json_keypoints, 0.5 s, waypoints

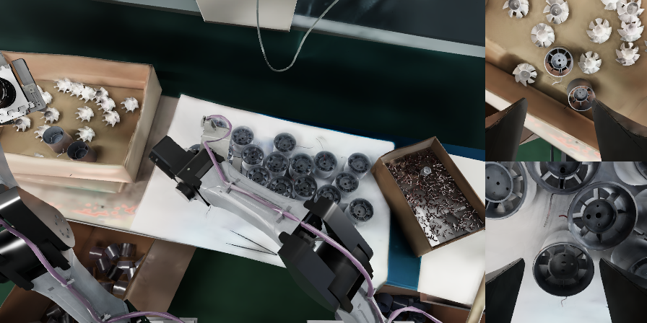R 325 101 45, 48 -9 -87, -18 -98 0, 78. L 434 489 191, 50 25 -83, 45 -89 0, 66. Camera 49 25 814, 41 1 -91, 2 -100 0
{"right": {"points": [267.1, 112.2, 149.4, 334.2, 149.0, 44.8, 316.2, 52.7, 45.3]}, "left": {"points": [373.9, 458.5, 290.3, 453.7, 450.9, 191.3, 415.1, 527.2, 191.2]}}

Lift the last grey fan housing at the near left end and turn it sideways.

{"right": {"points": [266.3, 110.9, 147.0, 332.4, 145.6, 41.9, 315.6, 52.7, 43.1]}, "left": {"points": [373.7, 458.7, 290.2, 453.7, 450.7, 191.3, 415.0, 527.5, 191.2]}}
